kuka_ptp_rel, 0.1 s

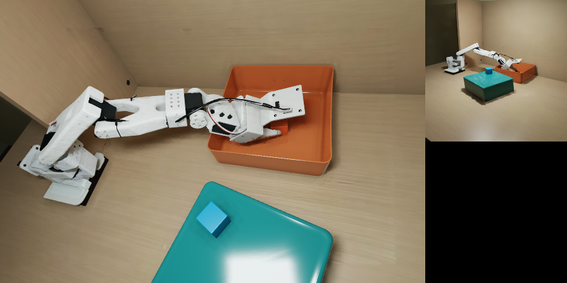R joints -23 64 -50 27 72, 360 157 27, 70 27 -66, 15 -96 -23, 31. Camera 403 -98 396, -33 46 -82, 94 25 -24

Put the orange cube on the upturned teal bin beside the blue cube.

PTP_REL {A1 0.20, A2 -5.11, A3 5.76, A4 -0.11, A5 0.11}
GRIP(0.0)
